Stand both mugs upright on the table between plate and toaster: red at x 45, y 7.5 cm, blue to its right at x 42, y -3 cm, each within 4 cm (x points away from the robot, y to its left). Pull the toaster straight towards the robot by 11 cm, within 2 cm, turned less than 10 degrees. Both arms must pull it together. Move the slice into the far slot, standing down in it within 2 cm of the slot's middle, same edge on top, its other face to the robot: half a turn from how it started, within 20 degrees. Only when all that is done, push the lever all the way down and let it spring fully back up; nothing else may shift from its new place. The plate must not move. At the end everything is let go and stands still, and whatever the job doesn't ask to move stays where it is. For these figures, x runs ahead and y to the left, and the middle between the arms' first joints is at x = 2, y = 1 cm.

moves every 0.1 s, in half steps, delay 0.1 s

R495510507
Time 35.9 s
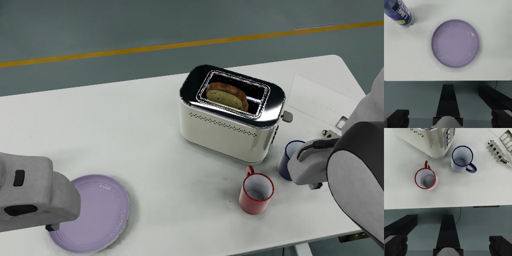C554 R558619308500600500599500514078e577560190 L434619288500600497599500517079e452561171

R489522516
R475552538500500500488
R466572553500500500488
R458592566500500500488
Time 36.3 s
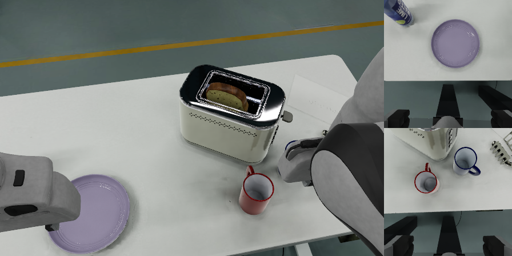C554 R554628315500600500599500514061e575557198 L434619288500600497599500517079e452561171

R455596571500500500492
R458602566500500500486
R461604560
R477592539500502500493
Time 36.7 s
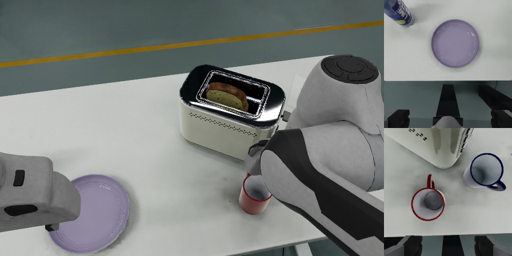C554 R545652329500600500599500514041e571552220 L434619288500600497599500517079e452561171

R486580522
R497550508
R497534504
R500512502
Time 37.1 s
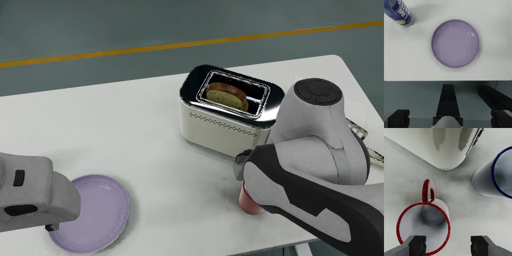C554 R544662330500600500599500514042e569552229 L434619288500600497599500517079e452561171

R500504502
hold
hold
R500514500
R502526500
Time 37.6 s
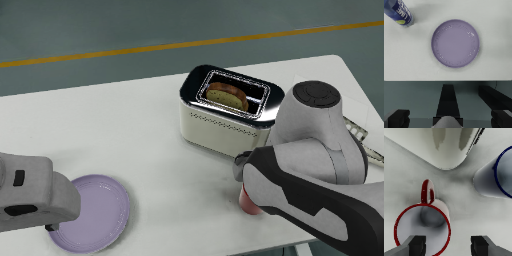C554 R544664330500600500599500514042e568552232 L434619288500600497599500517079e452561171

R502550500500500500492
R502560500500500500492
R502550500
R502532502
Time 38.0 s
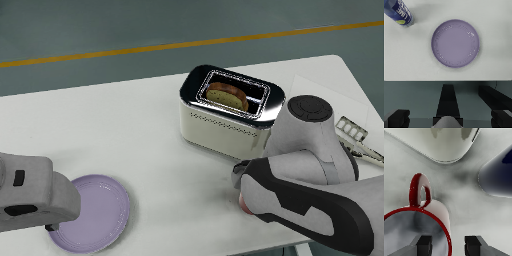C554 R544674330500600499599500514034e567553237 L434619288500600497599500517079e452561171

R502510502502500500467
R502504500500500500467
R502500500500500500483
R502500500500500500495
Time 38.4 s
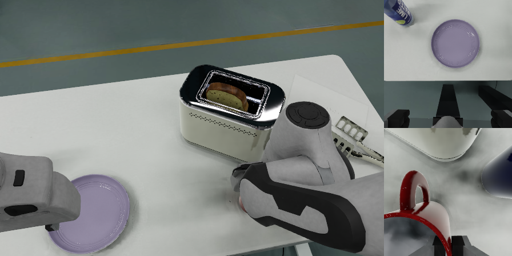C554 R544675330500600500599500514006e567553238 L434619288500600497599500517079e452561171

R502500500500500500495
R502500500500500500495
R502482500
R502466500
R500454500
R500458500
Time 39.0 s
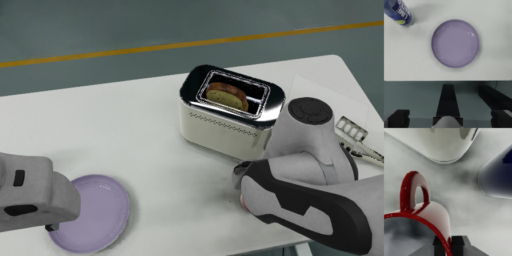C554 R545668330500600500599500514006e568552235 L434619288500600497599500517079e452561171

R498480500
R498492500
hold
hold
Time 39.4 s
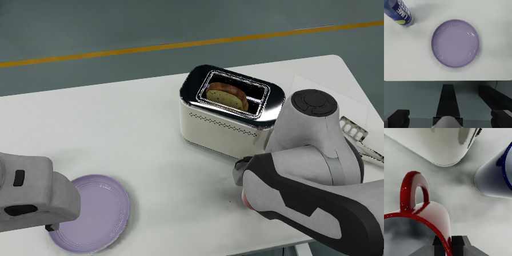C554 R544667330500600500599500514006e568552233 L434619288500600497599500517079e452561171

R484498499
R472498497
R435498489
R411500485
R384500480
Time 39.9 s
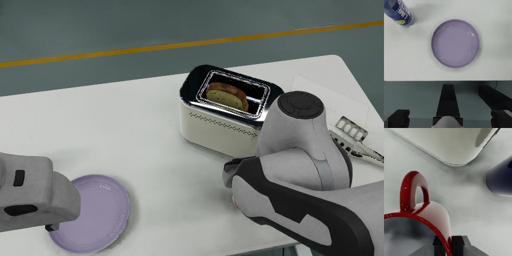C554 R533667328500600500599500514006e566552234 L434619288500600497599500517079e452561171

R379500481
R375498482
R376498480
R385498482
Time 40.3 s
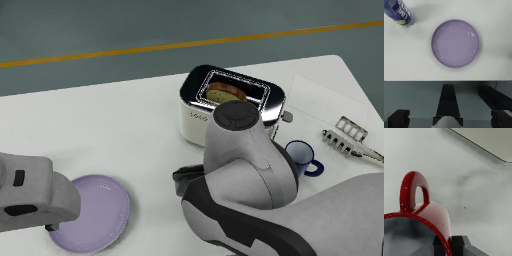C554 R504667322499600500599501514006e561554239 L434619288500600497599500517079e452561171

R395500484
R422502491
R440504494
R470524499
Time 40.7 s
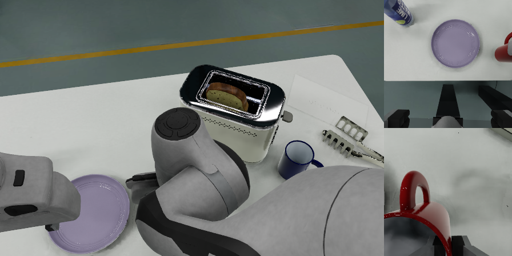C554 R489667320499600500599501514006e556555244 L434619288500600497599500517079e452561171

R482542499
R492540501
R496524501
R498502502502500498521
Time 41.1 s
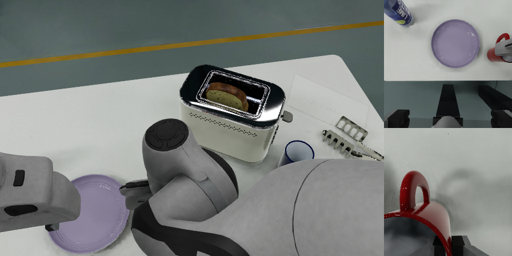C554 R487675320500600500599500514006e554557248 L434619288500600497599500517079e452561171

R500500500500500498521
R500500500500500500519
hold
hold
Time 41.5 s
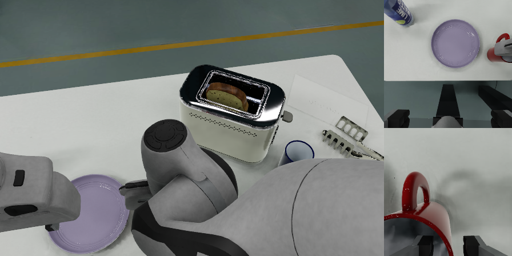C554 R487674320500600500599500514024e554557248 L434619288500600497599500517079e452561171

hold
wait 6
R500486500
R500472500
R500440500
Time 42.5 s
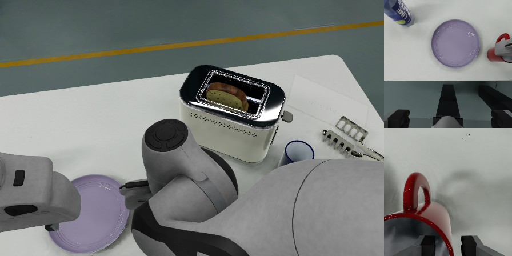C554 R487671320500600500599500514024e555556245 L434619288500600497599500517079e452561171

R500422498
R514432498498496500500
R528456501498494500500
R538486505500494500500
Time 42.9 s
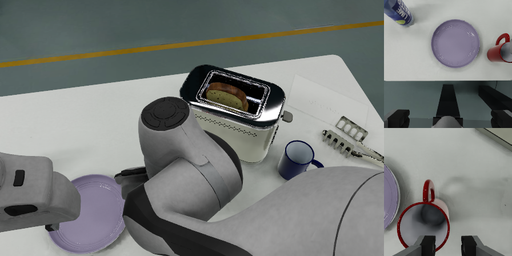C554 R490659320500600500599500516024e558554239 L434619288500600497599500517079e452561171

R536496504500494498500
R556500504500488498500
R581498512500484500500
R612498523500480500500
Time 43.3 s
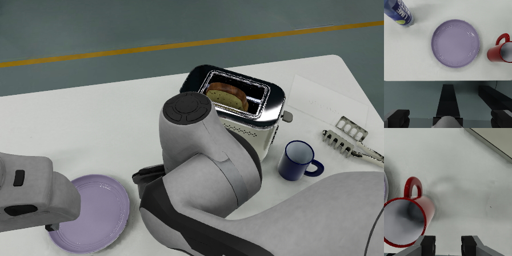C554 R502658322500600500597500525024e562553235 L434619288500600497599500517079e452561171

R615500526500476500500
R614500534500476500507
R613498540500478500507
R611498548500478500507
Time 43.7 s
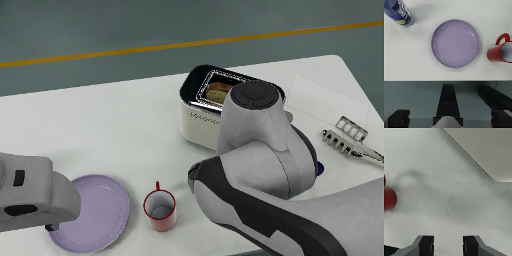C554 R526658329500600500591500541031e566552232 L434619288500600497599500517079e452561171

R609500551500476500500
R603502559500478500508
R599502564500478498506
R579506556500482498507
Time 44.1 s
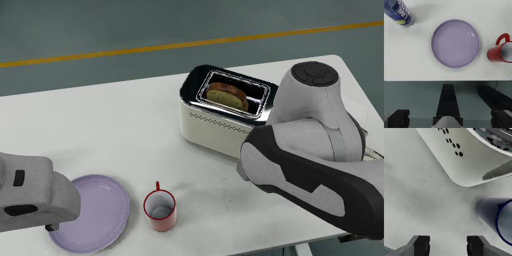C554 R551659342500600500582500557038e569553237 L434619288500600497599500517079e452561171

R563510546500486500500
R532516526500492500500
R516520513
R501512504
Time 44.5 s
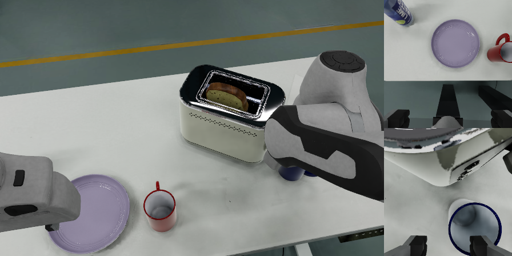C554 R557661347500600500579500561041e569553242 L434619288500600497599500517079e452561171

R500504502
hold
hold
R500512500
R500526500
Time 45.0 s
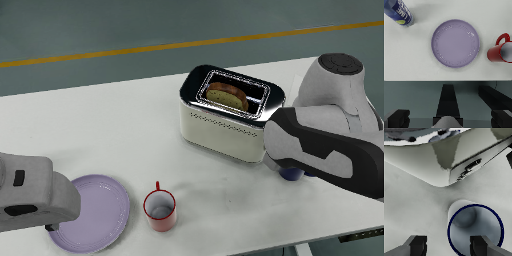C554 R557662347500600500579500561041e569554244 L434619288500600497599500517079e452561171

R502550500500498500494
R502562500500498500494
R502550500500500500495
R502532500
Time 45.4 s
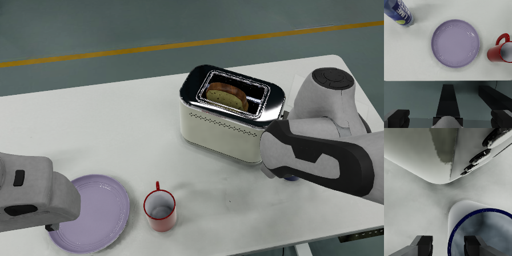C554 R557674347500600500578500562033e568555249 L434619288500600497599500517079e452561171

R500508500500500500467
R500504500500500500468
R500500502500500500486
R500502500500500500494
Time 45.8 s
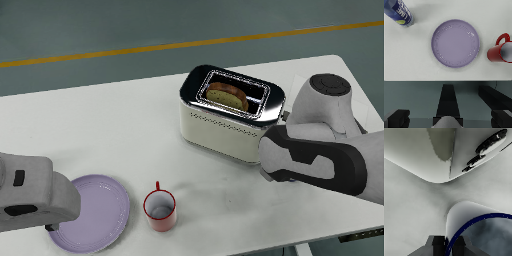C554 R558674347500600500578500562007e568556250 L434619288500600497599500517079e452561171

R500502500500500500494
R500502500500500500494
R500484500
R500466500
R500454500
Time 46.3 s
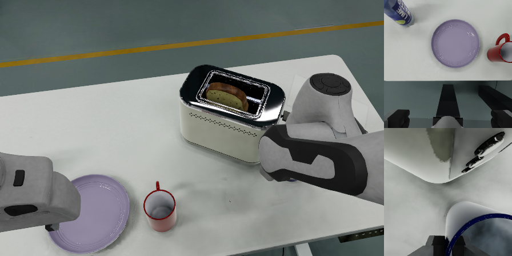C554 R557671347500600500578500562007e568555249 L434619288500600497599500517079e452561171

R500454500
R500478498
R502492498
hold
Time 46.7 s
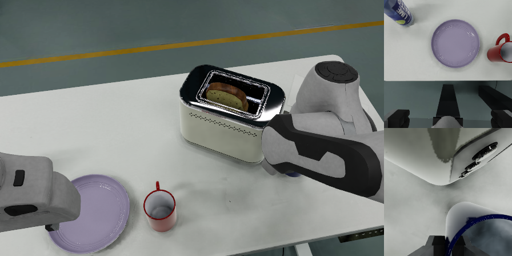C554 R557667346499600500578501562007e569554246 L434619288500600497599500517079e452561171

R502496502
R500496502
R500496502
hold
hold
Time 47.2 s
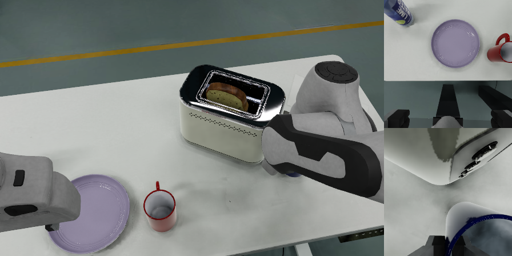C554 R557667347500600500578500562007e569554245 L434619288500600497599500517079e452561171

R491498492
R481498482
R450500459
R430500445
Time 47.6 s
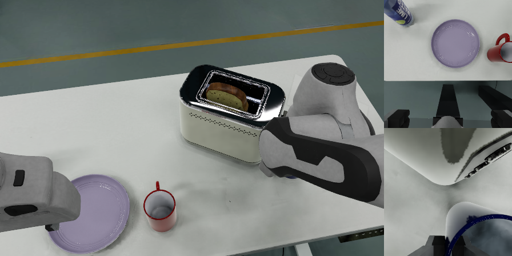C554 R553667343500600500578500562007e568554242 L434619288500600497599500517079e452561171

R408500431
R403500430
R396500431
R394500435
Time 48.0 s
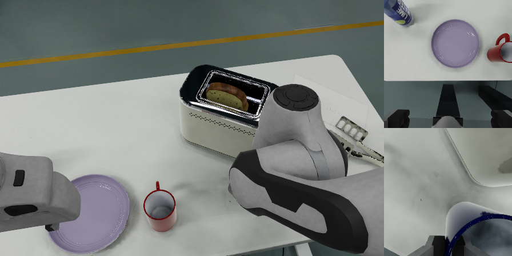C554 R532666329500600500578500562007e566553235 L434619288500600497599500517079e452561171

R393500441
R390500444
R392500453
R399500462
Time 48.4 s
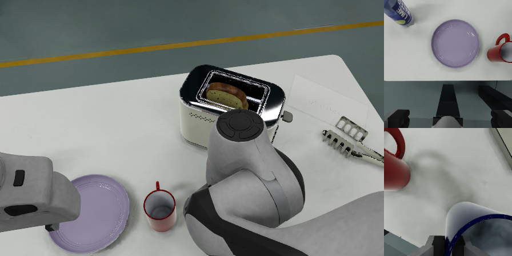C554 R509666316500600501578500562007e564552232 L434619288500600497599500517079e452561171

R423506478
R440508485
R467528492
R480544497
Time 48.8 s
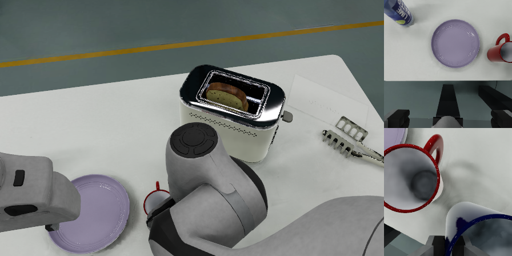C554 R496668312500600500578500562007e560553236 L434619288500600497599500517079e452561171

R494542499
R498524502
R500504502500500500520
R500502500500500500520
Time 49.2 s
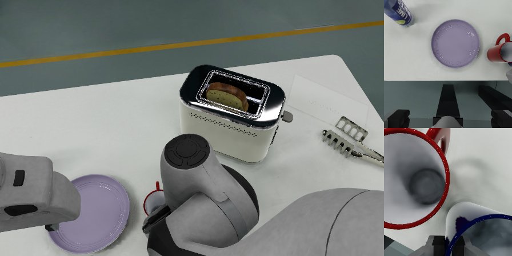C554 R495674312500600500578500562018e558554240 L434619288500600497599500517079e452561171

R500502500500500500518
hold
hold
hold
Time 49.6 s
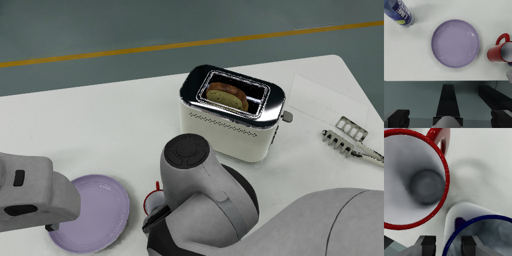C554 R495674313500600500578500562024e558554240 L434619288500600497599500517079e452561171

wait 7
R500486500 L504502511500498498500
R500472500 L508504522501498494500
R502436500 L521512554500496488492
R504410501498502500500 L529516578499494484492
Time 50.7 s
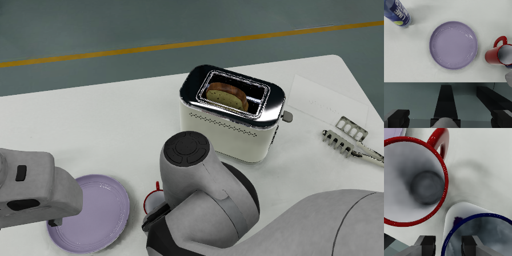C554 R495666313500600501579500562024e560553236 L437621295506600498598494519069e450558179

R514406525498512500500 L539520602500492478492
R522420547498518500500 L542520609500490476500
R534436575498526500492 L542520611501490474488
R538436584498532500492 L542520611500492476500
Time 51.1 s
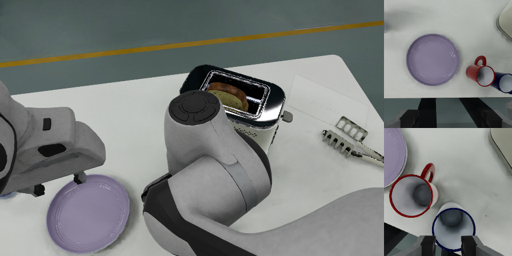C554 R500651322500600501586500550019e563553232 L444625314522598499595479525059e447553197

R539436590498532500491 L542520611502492476489
R539438590498532500500 L542520611502492474500
R538442594498534500494 L542520611501490474489
R540446594496534499500 L542520611501490474500
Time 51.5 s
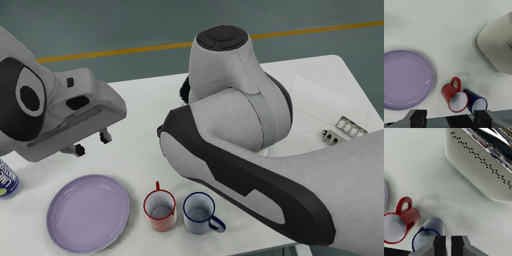C554 R510637344499600500597501523005e563554241 L454630340541591503586460532040e446554223

R542456599496532501500 L543520613500492476489
R543460601493532503500 L542520611502492476500
R543470603493532503500 L541520613500492476489
R543474605491532505500 L544518611501492474500
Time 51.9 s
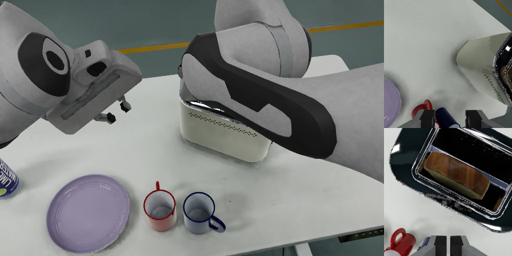C554 R519630363498600498600502501004e562558254 L462634360555584506577447537029e445560242

R540484606491530507496 L543520613501492474489
R542488609490528508500 L539520612501490474500
R542492607490528508500 L540518610501490474489
R541494605490528508500 L541518613502492476500
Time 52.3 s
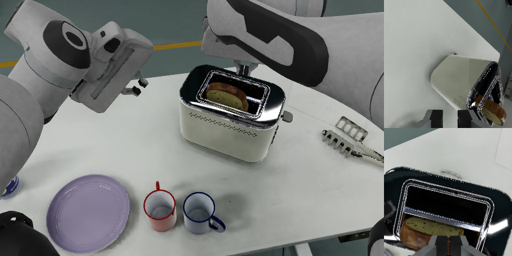C554 R530629389491599493597507475002e561569274 L472640386570570512561432541010e445575263

R532502585493524507500 L546522608502492476493
R524510569493518505498 L549524604500492476500
R512534539495510503498 L552526574499494482495
R504552521 L552524550500496490500
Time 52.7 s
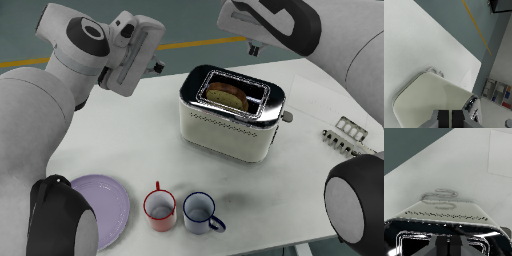C554 R535635401488599490593508463002e561580286 L483646404579559516548424544003e445588276

R499548504 L541516519
R498528498 L527512509
R498504498 L508506501
R498498498
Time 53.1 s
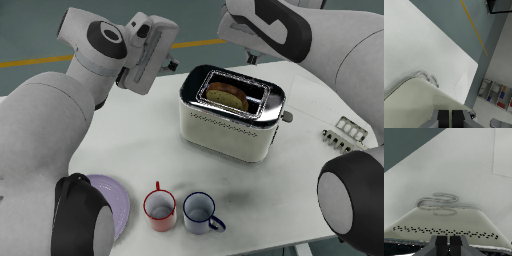C554 R535641401488599490593508463002e561582288 L487648405579559516547424544003e447593279

R498494498
R498496498
R498496498
hold
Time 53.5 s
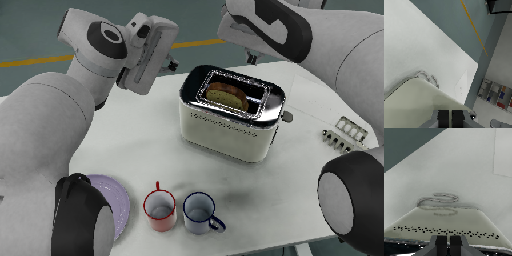C554 R535640401487599490593508463002e561581288 L488648406579559517547424544003e447594280

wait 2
R502512498500502502498 L508506503
R502526498 L517512505
R502544500 L529520509500502500498
R500550500500502500498 L537524510500504500498
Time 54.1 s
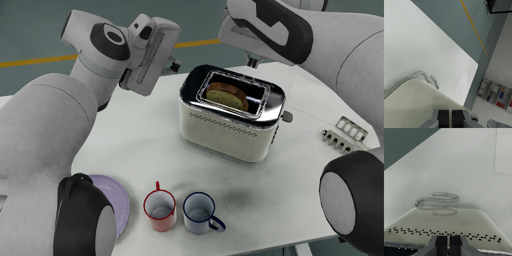C554 R536646401486599490592509462002e561581288 L492650406580558516547423544003e448596281

R500548500500504500498 L535522510
R500544500 L529518507
R495522491 L521508496
R491506484 L516502489
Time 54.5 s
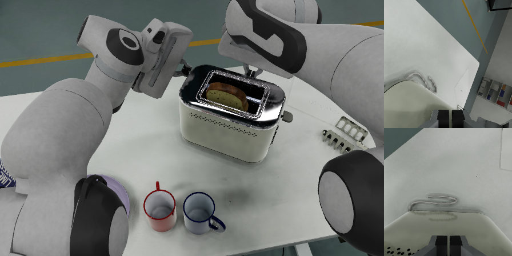C554 R536654400486599490592509461002e561581287 L498654407580558515547423544003e450598282

R492494478 L510500479
R498498477 L506498477
R503504472 L505500468
R502504464 L506500465
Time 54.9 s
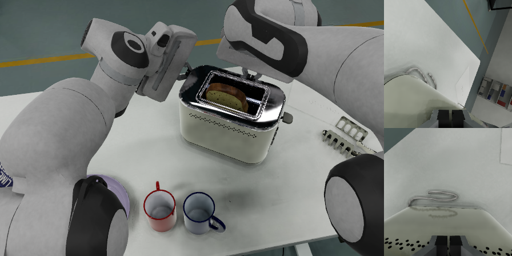C554 R535653396486599490592509461002e562577284 L499653403580558515548424544003e451594279

R504502454 L506500452
R503500448 L508500444
R504502444 L508500441
R504502444 L508500441
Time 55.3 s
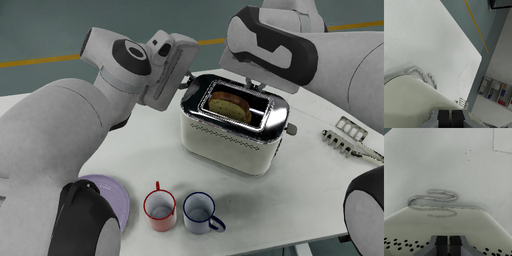C554 R537653384486599490592509461002e563569275 L501653392580558515548424544003e451583272

R505502446 L508500443
R506502444 L506502440
R505502450 L507502446
R502502456 L504502452
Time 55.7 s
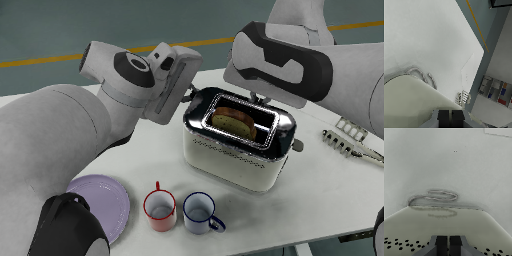C554 R539653374486599490592509461002e564564268 L502653382580558515548424544003e451577267

R499500471 L504502466
R499500480 L502502476
R499500492 L502500488
L499500494
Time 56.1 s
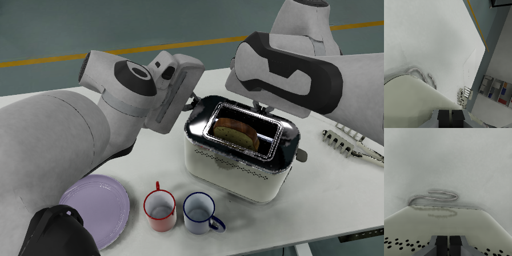C554 R539653370486599490592509461002e564561264 L503653378580558515548424544003e451573263

R501502508 L493500503
R504502515 L488500508
R504502515 L490500508
R501500508 L495502503
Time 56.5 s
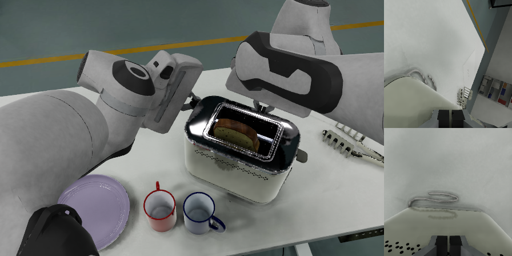C554 R540653371486599490592509461002e564562264 L501653379580558515547423544003e450573263

hold
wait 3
R501486506 L488492500
R504474511 L473484503
R506436511 L441462500500502500508
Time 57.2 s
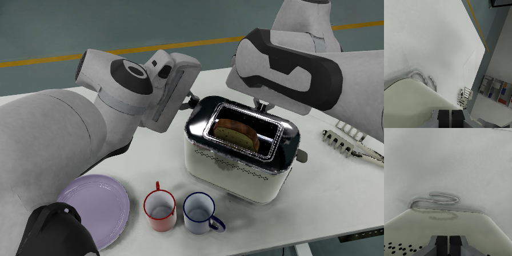C554 R540650373486599490592509461002e565561264 L499652380580558515548423543003e449573263

R505408507 L417448496
R499394494498490498514 L399440472500506512514
R495406485497480495505 L399446452500510524507
R484450473495458493510 L411458430498512536516
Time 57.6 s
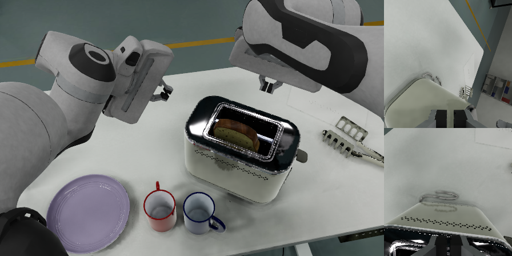C554 R539629371489599488596508473007e565560261 L477640373573568511559430540014e445566254

R478478464493438491500 L418470421499514542509
R474500451492426490522 L421478415500516547523
R472498449493420491512 L423476416500516547516
R475498445493418491519 L421476415498516548524
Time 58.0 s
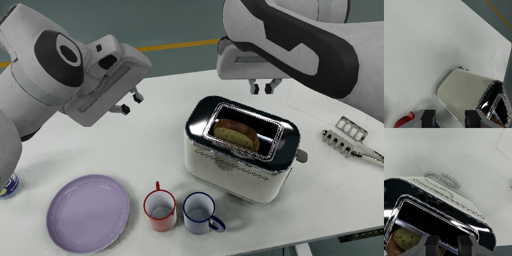C554 R533628363502598480598502522026e563559258 L462635359551586505581451532037e445559240

R473500445492418488511 L419478415500516549515
R475500447492420488519 L421478417500516547523
R474500451493420491512 L423478418500516545514
R479500456493432493515 L433482429499514540518
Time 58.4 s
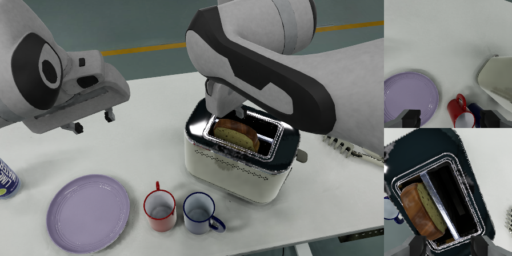C554 R527628351521596481566500575050e561557253 L444630342518598500596482520066e446554225

R484502465495446493507 L445484442500512535510
R493510483499466496507 L464490463500508522510
R497516491500482498500 L478494476500504512505
R503512496500492500500 L492500490
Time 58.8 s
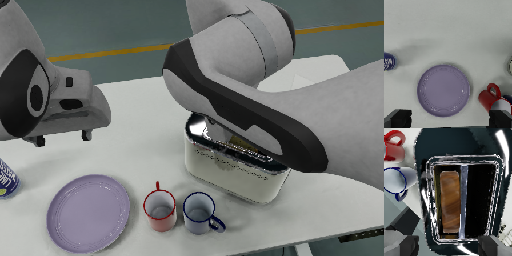C554 R524629346529595486543501590057e561556248 L436627333501600500599499514076e446552216

L499502496
hold
hold
hold
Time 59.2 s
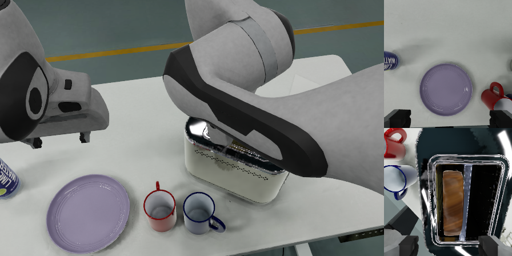C554 R524630346529595486542501591057e561556248 L436627332500600499599500514076e446552215

R499512504
R497524506500502498500
R497546508500502498493
R495560507500502500493
R497548504502502500491
